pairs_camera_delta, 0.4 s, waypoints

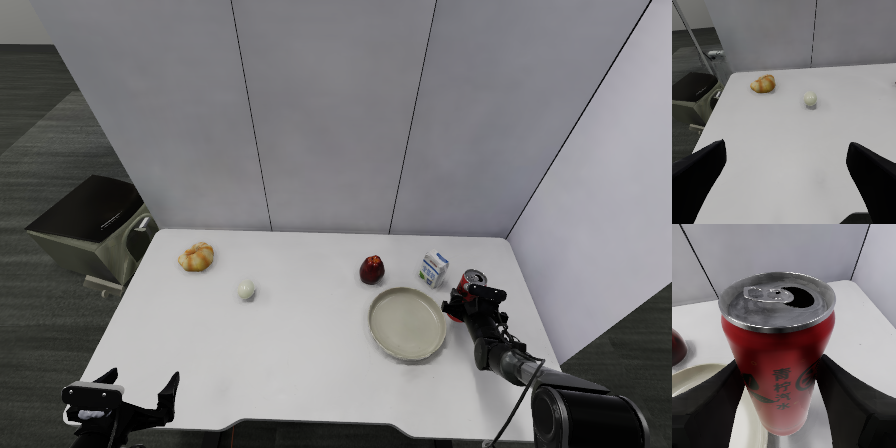R 324 178 847, 12 -32 94, 98 18 -6, 56. L -335 269 595, -1 -33 94, 100 8 3, 100. Camera 881, 1 -68 -73

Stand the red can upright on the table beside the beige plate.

R: position x=+9 y=+18 z=+26 rotation rx=+6.5 ry=+3.5 rz=-4.9 grip=-5 | L: position x=+0 y=+0 z=+0
